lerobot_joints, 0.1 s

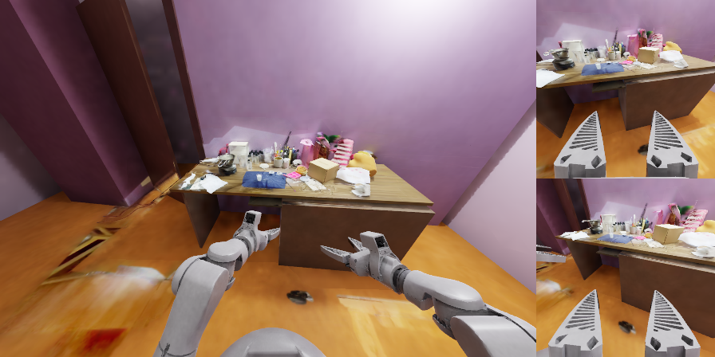R joints -90 -13 20 -148 11 -51 24, 448 -252 77, 81 25 -53, 29 -96 0, 119. L joints 66 3 20 -144 3 69 1, 520 39 97, 81 -26 -53, -31 -95 0, 119. Base. Camera 43 24 615, 87 0 -50, 0 -100 0
{"right_j1.pos": -89.6, "right_j2.pos": -13.3, "right_j3.pos": 20.1, "right_j4.pos": -148.0, "right_j5.pos": 11.2, "right_j6.pos": -51.0, "right_j7.pos": 23.9, "right_grip.pos": 99, "left_j1.pos": 66.3, "left_j2.pos": 3.1, "left_j3.pos": 20.5, "left_j4.pos": -143.7, "left_j5.pos": 2.8, "left_j6.pos": 69.0, "left_j7.pos": 0.9, "left_grip.pos": 99, "forward.pos": 0.0, "left.pos": 0.0, "turn_left.pos": 0.0}

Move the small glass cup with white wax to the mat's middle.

{"right_j1.pos": -89.6, "right_j2.pos": -13.3, "right_j3.pos": 20.1, "right_j4.pos": -148.0, "right_j5.pos": 11.1, "right_j6.pos": -51.0, "right_j7.pos": 23.9, "right_grip.pos": 99, "left_j1.pos": 66.4, "left_j2.pos": 3.1, "left_j3.pos": 20.5, "left_j4.pos": -143.7, "left_j5.pos": 2.8, "left_j6.pos": 69.0, "left_j7.pos": 1.0, "left_grip.pos": 99, "forward.pos": 9.9, "left.pos": 0.3, "turn_left.pos": 0.1}
